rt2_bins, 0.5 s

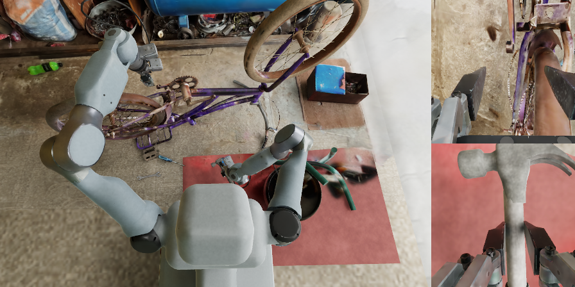R 311 -55 88, 22 21 -95, 50 -87 -8, 19. L 613 266 650, 26 -3 -97, -94 -25 -24, 59. Camera 40 -8 1507, 30 0 -95, -2 -100 -1

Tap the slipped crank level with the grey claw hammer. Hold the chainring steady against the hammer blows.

0 122 127 103 130 129 129 255 128 128 128 128 128 128 103
